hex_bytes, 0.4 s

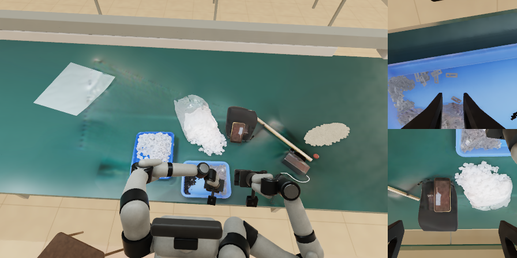R 258 875 358, 1 83 55, -100 -1 3, 89. L 137 1160 386, 2 100 -1, -98 2 20, 19. Camera 1215, 2 82 57, 100 -3 0

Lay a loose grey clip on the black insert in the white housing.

8008008008008008000268088038698027FA804C5E
